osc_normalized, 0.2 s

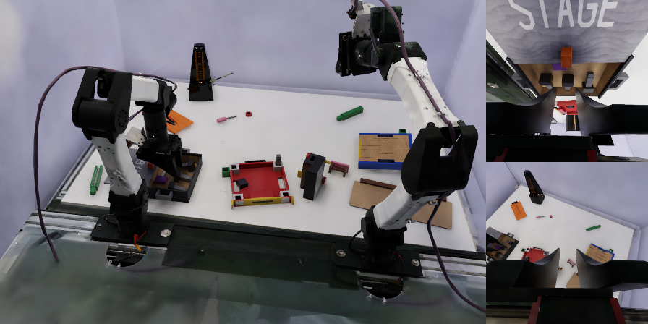R 329 -191 346, 84 39 -37, 43 -90 1, 34. L 210 251 54, -2 0 -100, 100 -4 -2, 40. Camera -714 -79 863, 77 11 -63, 14 -99 0

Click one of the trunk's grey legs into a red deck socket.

[0.000, 0.000, 0.000, 0.000, 0.000, 0.000, 0.24, 0.002, -0.004, -0.013, 0.000, 0.000, 0.000, 0.13]
